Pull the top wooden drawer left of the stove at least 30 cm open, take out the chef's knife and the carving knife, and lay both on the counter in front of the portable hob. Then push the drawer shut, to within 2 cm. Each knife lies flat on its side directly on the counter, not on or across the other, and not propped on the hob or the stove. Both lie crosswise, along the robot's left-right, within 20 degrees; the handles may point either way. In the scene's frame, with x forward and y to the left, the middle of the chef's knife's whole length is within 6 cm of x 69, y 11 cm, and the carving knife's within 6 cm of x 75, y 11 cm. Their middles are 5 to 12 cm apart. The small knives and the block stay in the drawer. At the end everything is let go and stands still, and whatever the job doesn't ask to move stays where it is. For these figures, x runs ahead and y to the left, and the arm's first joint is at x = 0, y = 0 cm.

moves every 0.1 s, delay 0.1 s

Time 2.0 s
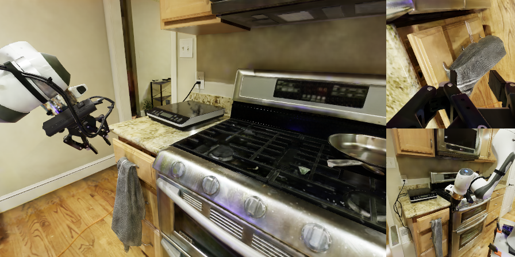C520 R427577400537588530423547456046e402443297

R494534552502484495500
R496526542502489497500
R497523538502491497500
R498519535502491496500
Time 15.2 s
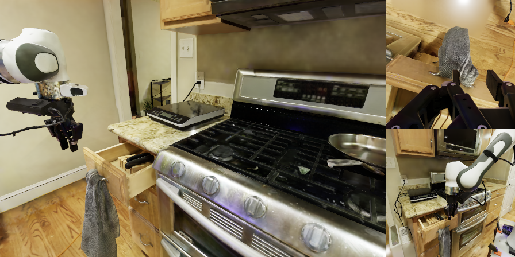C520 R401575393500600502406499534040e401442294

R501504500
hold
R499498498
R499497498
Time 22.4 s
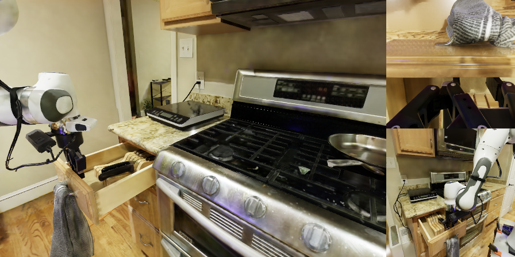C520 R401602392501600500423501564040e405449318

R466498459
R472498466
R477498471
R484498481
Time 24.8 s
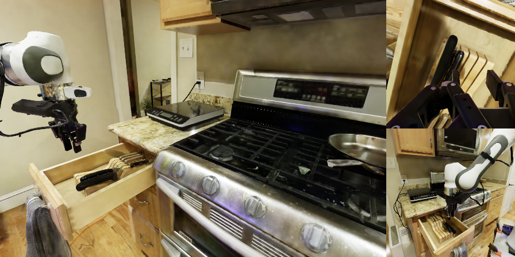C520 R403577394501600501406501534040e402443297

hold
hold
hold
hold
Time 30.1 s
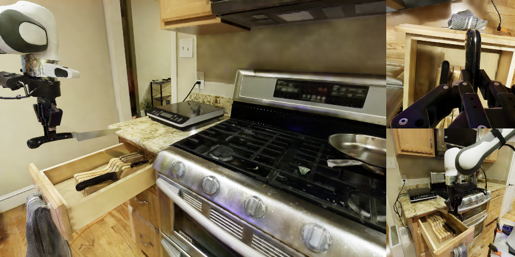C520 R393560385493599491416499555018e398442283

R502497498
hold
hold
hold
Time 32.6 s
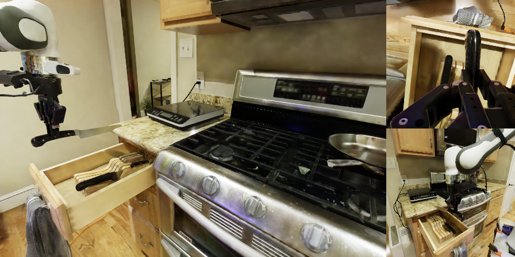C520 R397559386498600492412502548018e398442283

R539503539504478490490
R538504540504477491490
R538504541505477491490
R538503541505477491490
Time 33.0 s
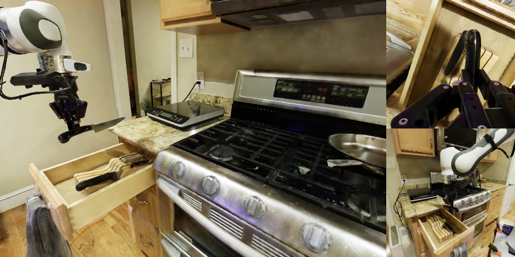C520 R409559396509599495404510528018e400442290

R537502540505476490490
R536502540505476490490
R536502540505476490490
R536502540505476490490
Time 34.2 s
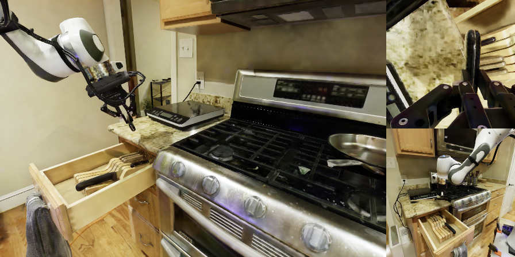C520 R444559427534592521415539464018e409446309

R531500542506475491490
R531500542505475491490
R530500543505474490490
R529500543506474490490
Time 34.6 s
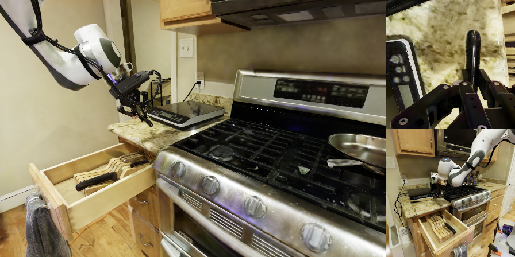C520 R456559437536588532430548448018e414449315

R529500544506474491490
R528500544506474491490
R525505541506476491490
R521509539506478492490
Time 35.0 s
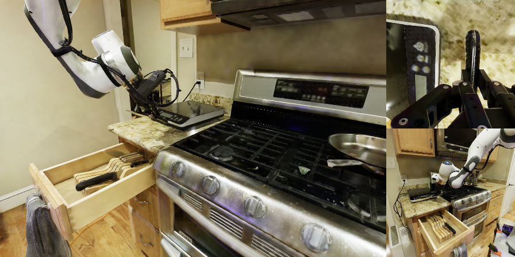C520 R467560446536583543448556435018e420453321

R510518529505484495490
R500522522504489497490
R493522516503493499490
R489517514503495500490
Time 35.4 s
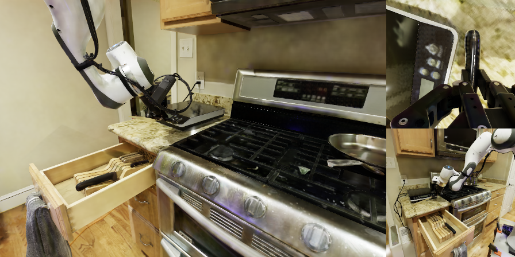C520 R474565452535580548461559430018e426458327

R487509513504497501490
R486506512505498501490
R487504510505498501490
R487505509505498501490
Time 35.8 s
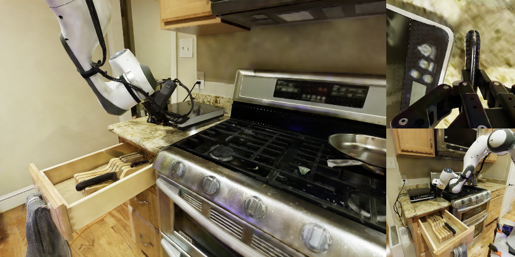C520 R474570453535580548463559428018e427461331

R487506509504498502490
R486507509504499502490
R486507508504499502490
R486506507504499502490
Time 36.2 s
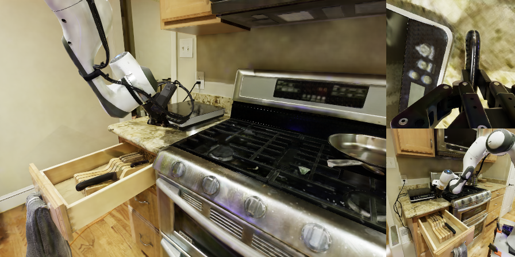C520 R475572454535580549463560429018e426462332

R486505506503498502490
R486503506503498502490
R486503506503498502490
R486503506503498502517
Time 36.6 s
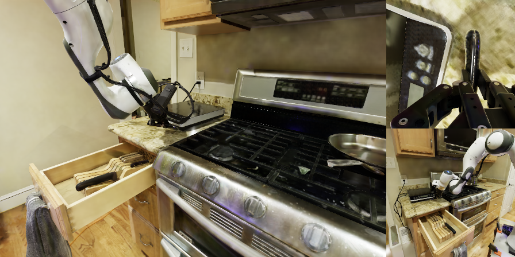C520 R474573454534580550463560429018e426462333

R488502505502498501517
R492500503502499501517
R497499501501500500508
hold
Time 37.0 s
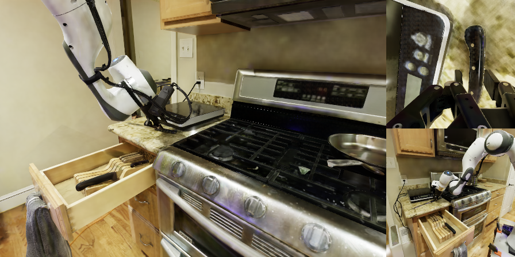C520 R471573456533579552463561430034e425463334

hold
hold
hold
hold
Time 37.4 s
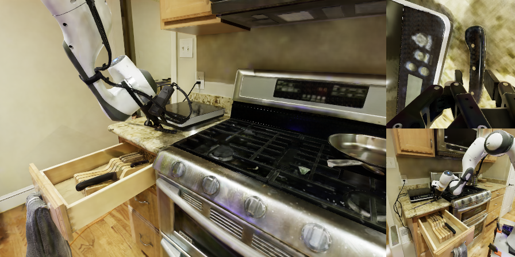C520 R471573455533579552463561430034e425463334

hold
R496489494499508504500
R492478487498515507500
R488469481497522509500
R484464473496525511500
R478472465495526512509
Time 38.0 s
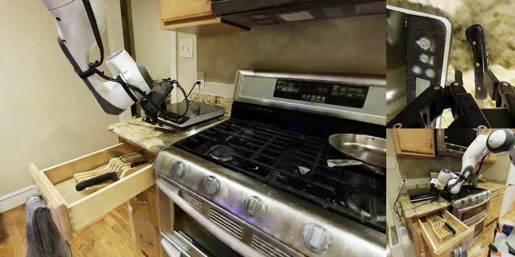C520 R470569455535580548451559436034e424460331

R474483458495526513509
R470498454494526513506
R467508452494527513500
R463514452494527513500
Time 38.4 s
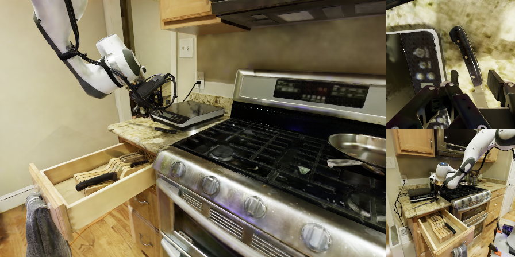C520 R465563449537585537430552451043e419455325

R461515453494527513500
R461515453494526513500
R462513453494526513500
R463513453494526513500
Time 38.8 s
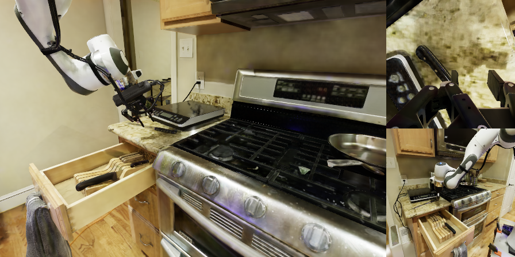C520 R456567439535591524413541471043e416453323

R463512453494526513500
R462512453494526513500
R461512453494526513500
R460512452494526513500
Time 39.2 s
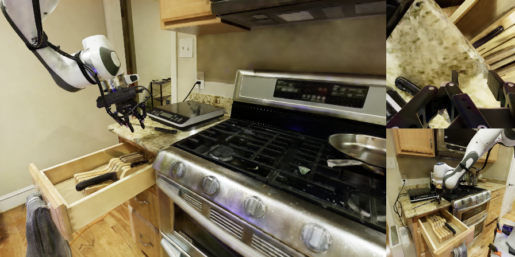C520 R447571430529595513405530495043e413451321

R460512452494526513500
R460512452494526513500
R460511452495526513500
R460511452495526513500
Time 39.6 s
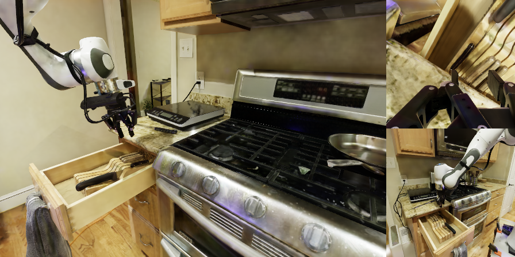C520 R438575421520598504404519520043e412450318

R460511452494526513500
R461510453494525513500
R463508456495522512500
R467506461495518510500
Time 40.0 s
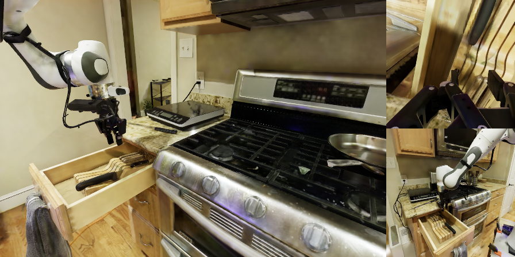C520 R429580413509600498411509545043e410449316

R471504465496515509500
R474503468496512508500
R477502471496510507500
R479501473496508506500
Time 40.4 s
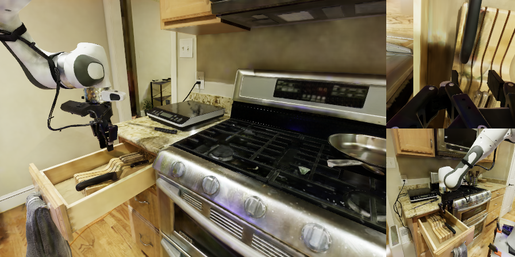C520 R424582407501600496419504558043e409448314

R480501475497507506500
R480500476497507506500
R481500477497506506500
R482500478497505505500
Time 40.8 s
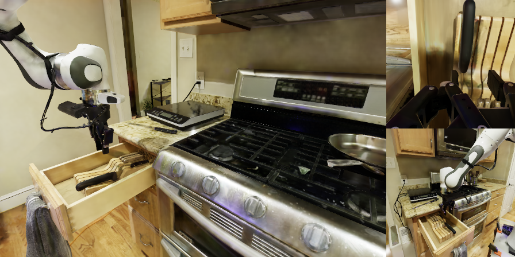C520 R421583404498600495423502564043e409447313

R483500479497504505500
R484499481498503504500
R486498483498502504500
R487498484498501503500
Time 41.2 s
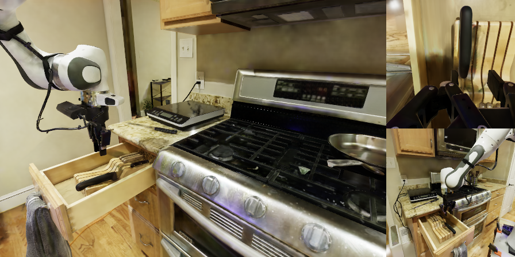C520 R420583403496600494426501567043e409447312

R488498485498500503500
R488498485498500503500
R490498486498500503500
R494497490
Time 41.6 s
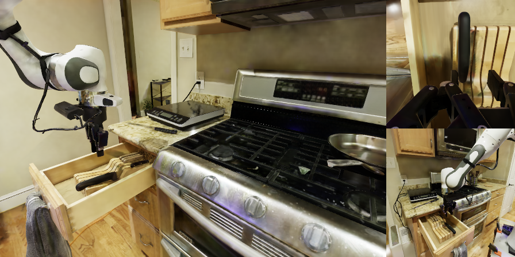C520 R418583401494600493427500568043e408447311

R498498494
R501499498
R503500500
R503501501
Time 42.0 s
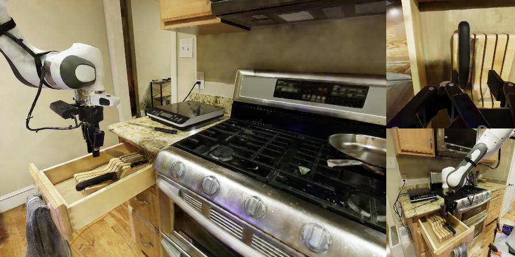C520 R416582399493599492427500568043e408446309

R502501501
R500501502
R499501502
R499501502
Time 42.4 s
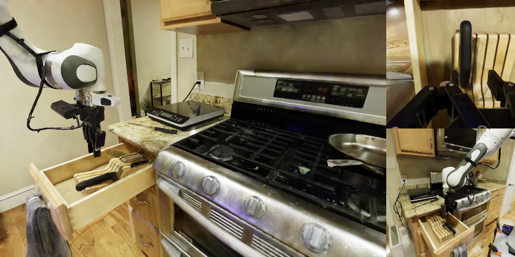C520 R417582398492599492426500568043e408446309

R500501502
R500501502
R500501502
R501516504500499499500
R502531507
R503544510
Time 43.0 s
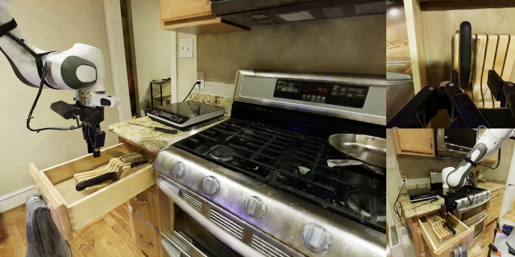C520 R416583398492599492426500568043e408447311

R504553511501498499500
R504557511501497498500
R505556512501497498500
R505545511501498498500
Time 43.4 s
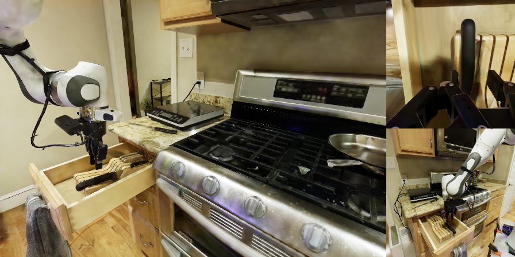C520 R416597399492599492426499567043e411450319

R505533511
R506528510
R506526509501499497500
R507521508501499497500
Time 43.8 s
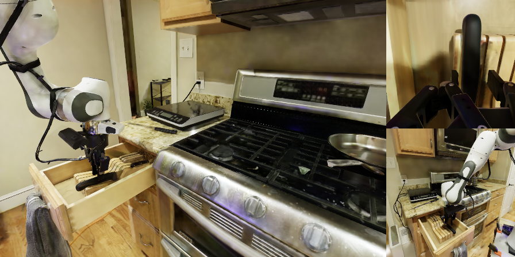C520 R416607400491599491425499567043e414455328

R507517507501499497500
R506511507501499497500
R506507507502499497500
R506504507502500497500
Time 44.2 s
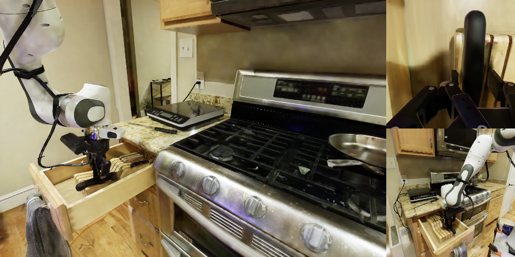C520 R416611400491599491425499566043e415458331

R506503506502500497500
R506504506501500497460
R506504505501500497460
R505504504501500497461
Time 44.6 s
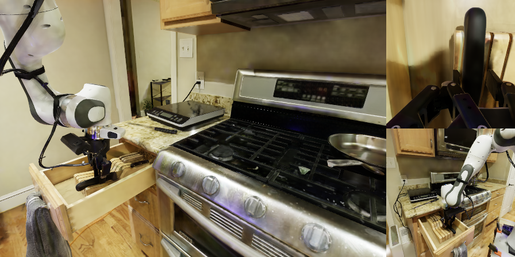C520 R417611401492599492425499566035e415458331

R502503503501500498470
R500503502500501498476
R500503502500501499477
R499489501497501503476
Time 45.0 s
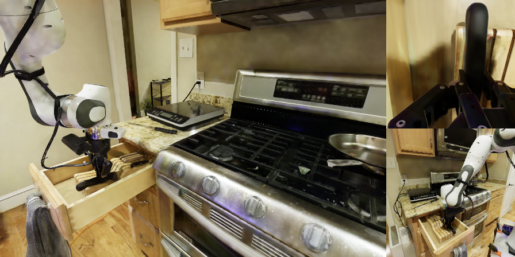C520 R418612401494599492424501566024e414458331

R499474500493500507490
R497459499489500511490
R495446497486500514490
R487431488485500517490
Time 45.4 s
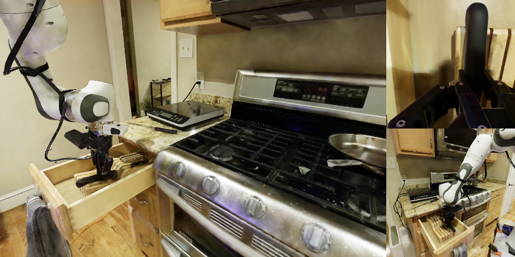C520 R418608402490598485425503566024e415458330

R479420479484500518490
R471430469489499515490
R465444464494499511490
R462458459497499507490
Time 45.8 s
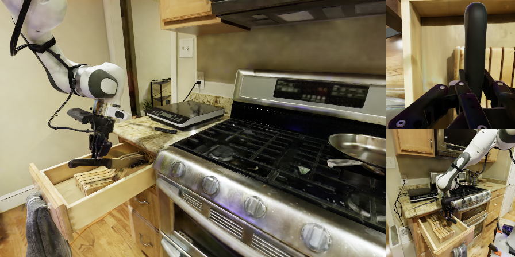C520 R415590398478593471426503567024e415454325

R460466454499498505490
R460468450500499504490
R461468450500499504490
R464466452
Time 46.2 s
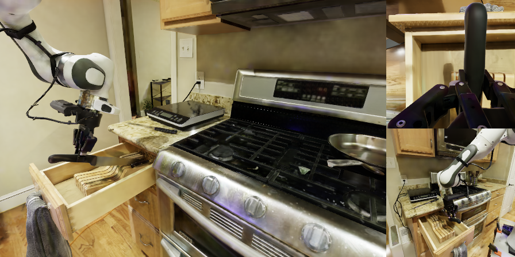C520 R405583390476592469425502566024e410449316

R466466455501499502490
R474464464507496497490
R481464472513492493490
R488462480518489489490
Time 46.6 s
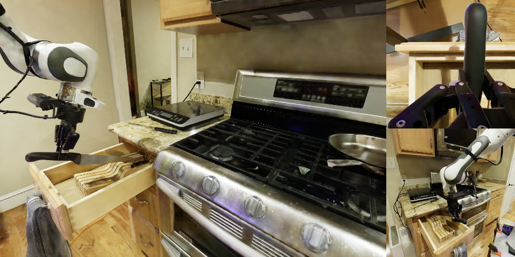C520 R398576382478593471423501564024e405445304

R494463484521487487490
R499469484518488488490
R503476484514490490490
R504485485509493493490
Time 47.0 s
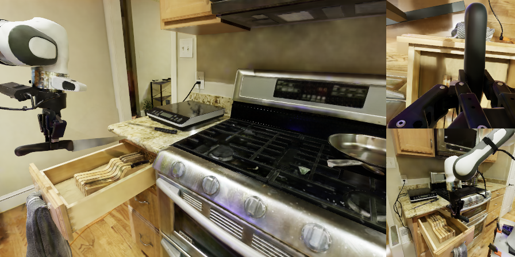C520 R395567381490598486417500556024e398442288

R505493487505496496490
R504497489503497498490
R503499490501497499490
R502499491501497499490
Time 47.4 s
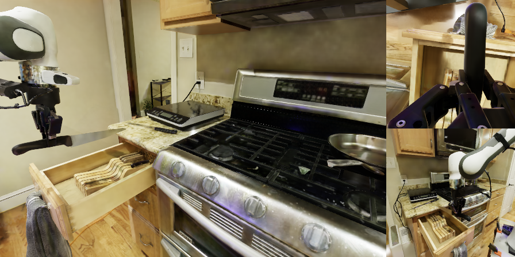C520 R396565380494599491416500554024e396442281

R502499492501497499490
R502498493
R502498494
R502498497
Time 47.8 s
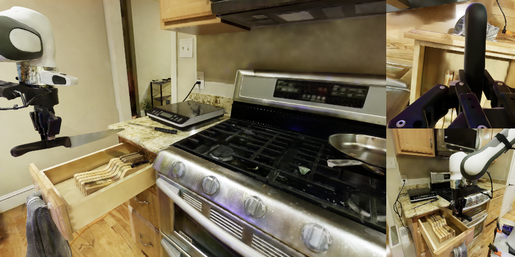C520 R396565378495599491415501552024e395442279

R501499499
hold
hold
R498501501
